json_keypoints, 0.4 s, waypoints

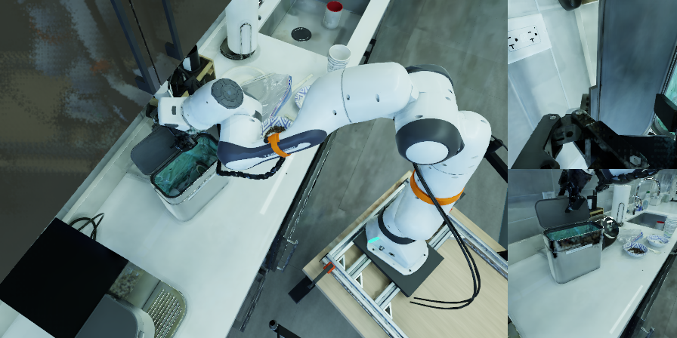R 615 434 297, 54 33 -77, -79 -11 -60, 73. Camera 49 576 1105, 35 -30 -89, -65 -76 0
{"arm": {"points": [549.7, 394.4, 389.6, 651.1, 439.7, 324.9, 577.9, 429.1, 269.0]}}

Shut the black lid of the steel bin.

{"arm": {"points": [503.4, 396.2, 418.8, 586.6, 424.5, 331.8, 535.7, 417.4, 301.3]}}
